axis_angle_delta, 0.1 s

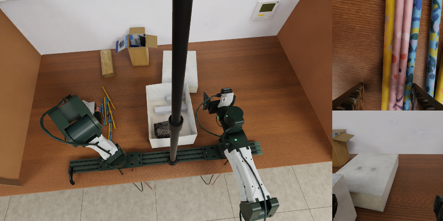R 240 -217 188, 99 12 -8, 12 -99 -5, 93. L 222 392 14, 20 3 -98, 13 -99 0, 47. Camera -190 34 890, 46 -3 -89, -9 -100 -2

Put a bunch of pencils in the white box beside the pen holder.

right position: 0.0 0.0 0.0
left position: 0.0 -0.1 0.2; gripper: 3.1
